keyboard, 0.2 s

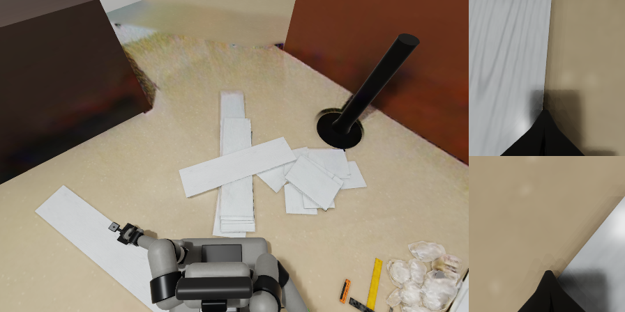R 113 1312 -480, -54 76 -37, -16 34 93, 0. L -630 1315 216, -61 73 32, 46 -1 89, 0. Camera 1331, 2 87 49, 100 -2 0

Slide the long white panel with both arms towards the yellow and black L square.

R> d11 w7 k1 e3 l1 L> a6 s12 q1
